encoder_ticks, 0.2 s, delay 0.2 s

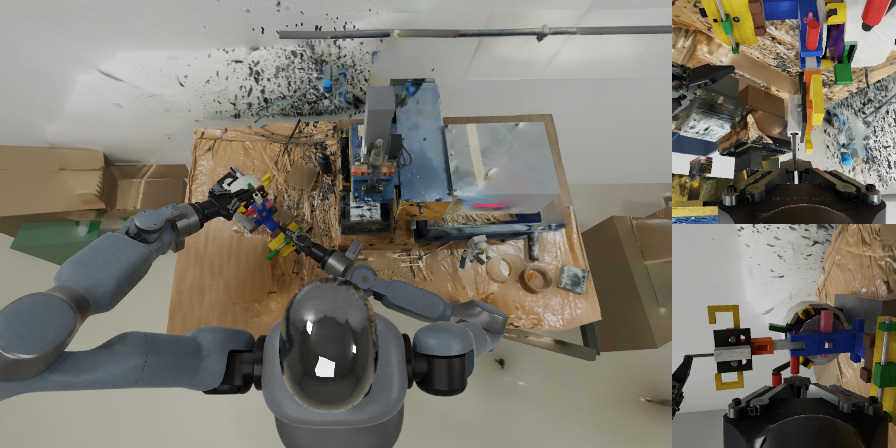R joints -42 56 -33 124 118 16 17, 380 159 223, 59 80 -13, -9 -9 -99, 0. L joints 60 53 -3 -126 70 20 -29, 438 219 358, 60 -61 -51, 73 68 4, 4. Camera -16 -15 1283, 36 1 -93, -1 -100 -1
1569,2687,1668,3455,3393,2230,2236,0,2731,2656,2014,618,2849,2279,1721,4

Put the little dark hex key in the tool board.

1569,2687,1668,3455,3393,2230,2236,0,2739,2641,2011,619,2863,2278,1735,0
